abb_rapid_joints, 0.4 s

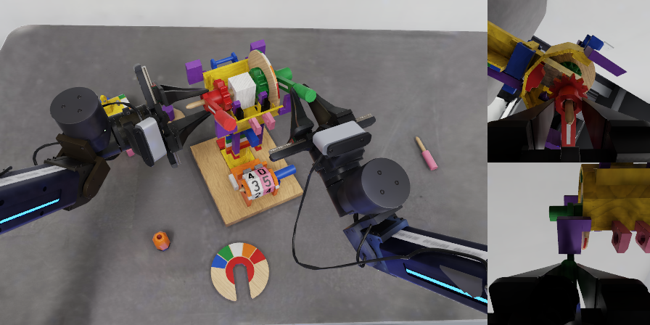R joints 32 86 33 68 8 -2, 378 -95 280, 89 40 23, -41 91 1, 18. L joints -16 95 48 50 47 58, 393 55 238, 45 -90 1, 47 24 85, 30. Camera 8 -2 700, 51 -2 -86, 0 -100 2
T_ROB_R: MoveAbsJ [31.7,85.7,32.8,68.1,7.9,-2.3], vmax, fine, tool0;
T_ROB_R: g_MoveTo 17.8;
T_ROB_L: MoveAbsJ [-16.1,95.3,48.2,49.8,47.2,58.3], vmax, fine, tool0;
T_ROB_L: g_MoveTo 30.0;

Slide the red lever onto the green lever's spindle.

T_ROB_R: MoveAbsJ [31.8,85.8,32.7,68.5,6.3,-1.9], vmax, fine, tool0;
T_ROB_R: g_MoveTo 0.0;
T_ROB_L: MoveAbsJ [-17.7,96.1,49.3,49.5,46.0,58.4], vmax, fine, tool0;
T_ROB_L: g_MoveTo 0.0;
